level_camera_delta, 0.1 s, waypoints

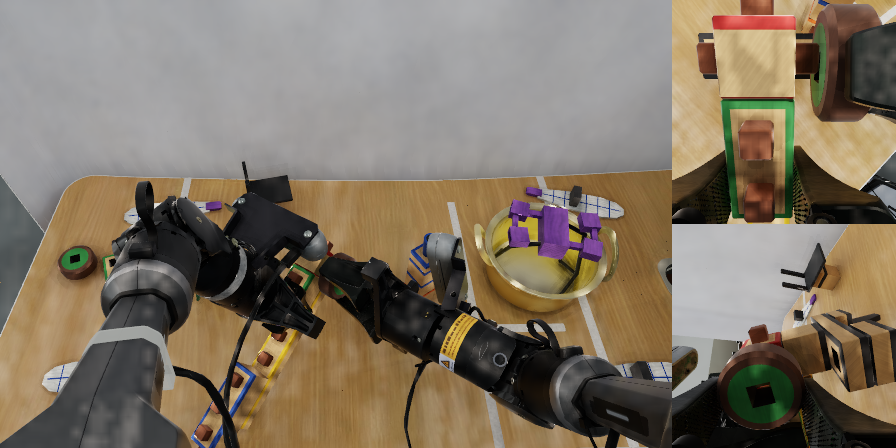R 5 508 302, -76 22 61, 26 96 -2, 51. L -53 543 289, 41 89 20, 76 -21 -61, 31. Camera 661, 0 80 60, 100 0 0

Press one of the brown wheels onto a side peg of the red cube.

R499500506502502500488 L501500499499501500487
